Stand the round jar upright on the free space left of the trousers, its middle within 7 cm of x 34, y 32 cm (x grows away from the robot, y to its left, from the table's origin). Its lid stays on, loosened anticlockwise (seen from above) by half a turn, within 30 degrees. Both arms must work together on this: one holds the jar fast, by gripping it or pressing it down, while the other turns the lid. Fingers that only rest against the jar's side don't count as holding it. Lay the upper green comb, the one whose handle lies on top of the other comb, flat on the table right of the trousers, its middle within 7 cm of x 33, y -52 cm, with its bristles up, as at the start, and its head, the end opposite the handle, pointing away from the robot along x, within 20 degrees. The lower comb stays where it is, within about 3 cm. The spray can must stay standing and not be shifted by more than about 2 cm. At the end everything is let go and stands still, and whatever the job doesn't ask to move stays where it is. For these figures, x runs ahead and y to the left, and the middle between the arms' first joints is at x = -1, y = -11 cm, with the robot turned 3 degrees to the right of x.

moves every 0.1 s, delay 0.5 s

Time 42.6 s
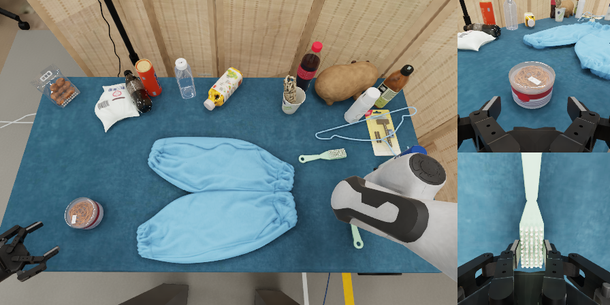C567 R596695290500600499400500495029e568544223 L377684267565542563570500429085e376563166

R498499502501503499490
R498499502501503499524
R498499502501503500524
R498499502501503500524
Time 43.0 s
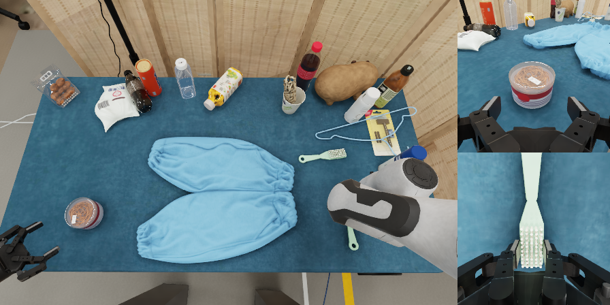C567 R596700289500600499400500498029e569546227 L377684267565542563570500429085e376563166

R498499501501502500516
R498499501
hold
hold
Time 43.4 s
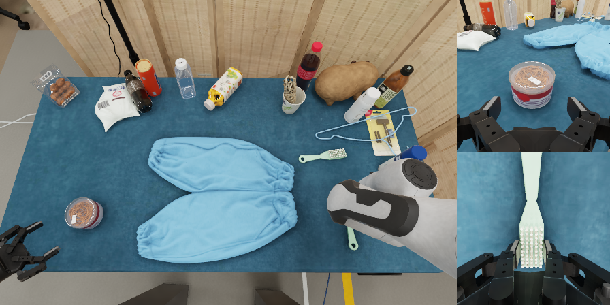C567 R596700289500600499400500498033e569546227 L377684267565542563570500429085e376563166

hold
hold
hold
hold
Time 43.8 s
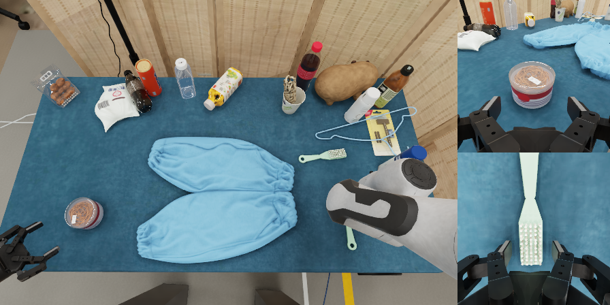C567 R595700290500600500400500500053e569546227 L377684267565542563570500429085e376563166

hold
R500493498
R500486498
R500469499
R500452499
R499438497
R498429496
R497435494
R497445492
R498465491
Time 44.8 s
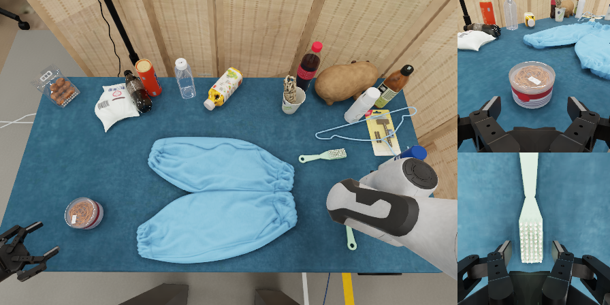C567 R596698290500600500400500500053e568545225 L377684267565542563570500429085e376563166

R498482490
R499493490497500499500
R499497490497500499500
R500497492497500499500
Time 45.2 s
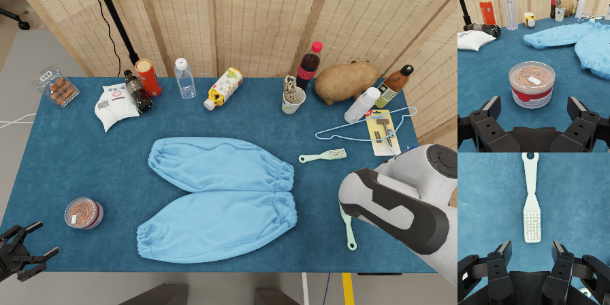C567 R596681292499600502400499501053e564540213 L377684267565542563570500429085e376563166

R500496493497499499500
R501495494
R502495496
R502494498
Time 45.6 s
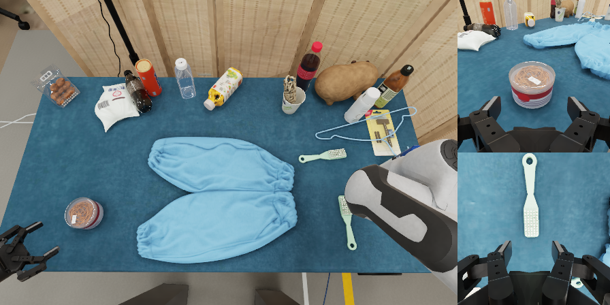C567 R595675292499600502400499501053e561538207 L377684267565542563570500429085e376563166

R501496500
R501498500
hold
hold
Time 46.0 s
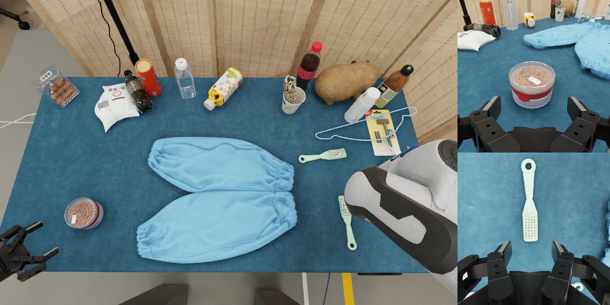C567 R595676290499600500400499500053e561538207 L377684267565542563570500429085e376563166

hold
hold
hold
hold
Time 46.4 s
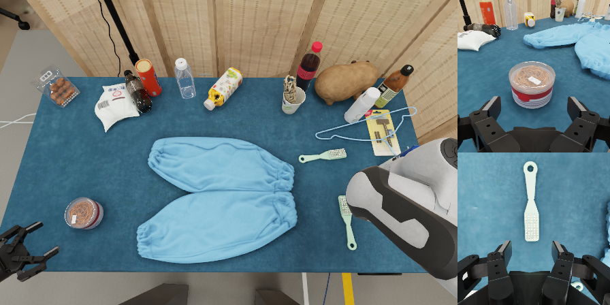C567 R595674290500600500400500500053e561538205 L377684267565542563570500429085e376563166

hold
hold
hold
hold
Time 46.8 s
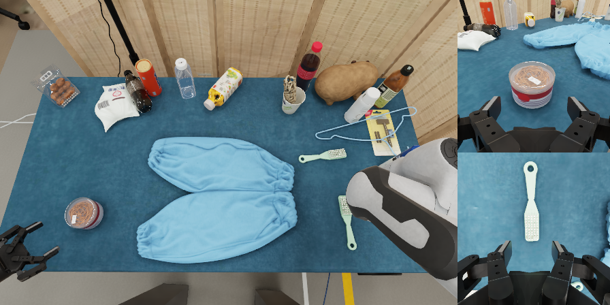C567 R595674290500600500400500500053e561537205 L377684267565542563570500429085e376563166

hold
hold
hold
hold
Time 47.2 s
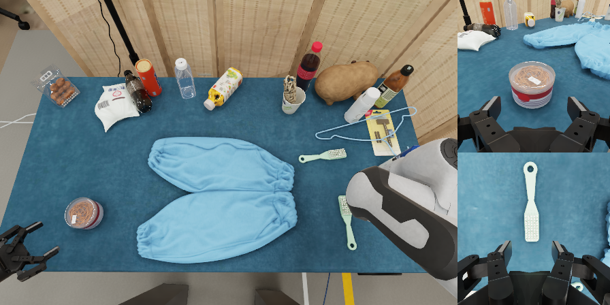C567 R595674289500600500400500500053e561537205 L377684267565542563570500429085e376563166

hold
hold
hold
hold
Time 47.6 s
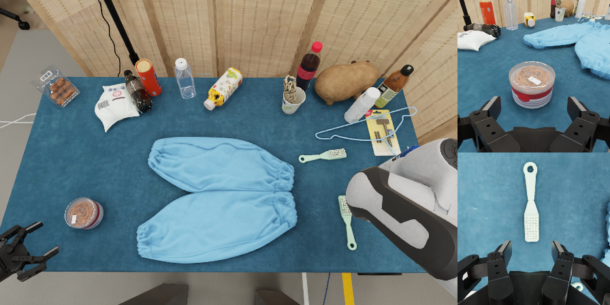C567 R595674289500600500400500500053e561537205 L377684267565542563570500429085e376563166

done
